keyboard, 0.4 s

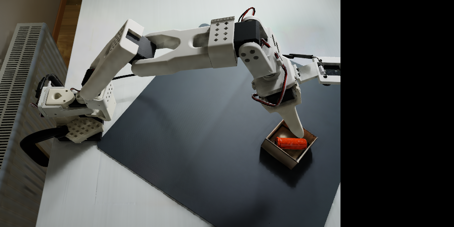R 180 352 218, 60 80 -7, 4 6 100, 49. Camera 476, 0 85 52, 100 0 0

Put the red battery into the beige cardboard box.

esc
